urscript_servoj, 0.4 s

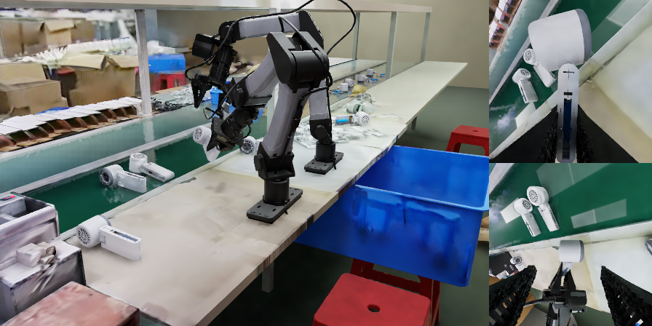R joints 18 98 91 -68 -18 40, 333 -18 184, 13 37 -92, -32 -86 -39, 93. L joints -36 64 28 -16 -23 21, 265 71 83, 69 -3 -72, -56 -65 -51, 20. Camera -411 1085 460, 46 -83 -33, -87 -49 0
servoj([0.3186, 1.7177, 1.5912, -1.1883, -0.3152, 0.7026]) # right
rq_move(4) # right
servoj([-0.6301, 1.1107, 0.4951, -0.2812, -0.4053, 0.3727]) # left
rq_move(201) # left

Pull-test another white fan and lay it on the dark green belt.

servoj([0.3251, 1.7425, 1.6207, -1.2120, -0.3390, 0.7166]) # right
rq_move(1) # right
servoj([-0.6148, 1.0614, 0.4910, -0.2042, -0.3674, 0.3805]) # left
rq_move(255) # left
